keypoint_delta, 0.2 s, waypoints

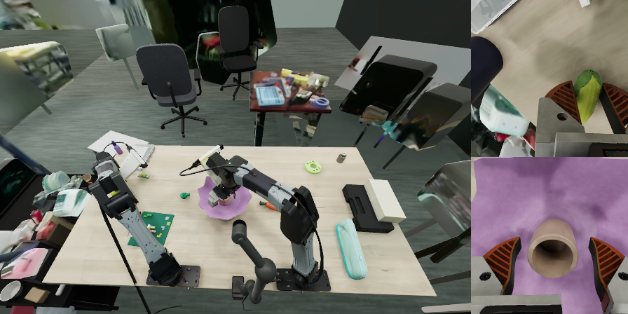R -57 741 419, -17 97 15, 69 1 73, 90. L -621 858 533, -31 94 13, 67 31 -67, 33. Camera 877, -1 75 66, 100 1 0

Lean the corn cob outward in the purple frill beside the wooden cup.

R514465491482494517492492520 L515469500495498503502501495
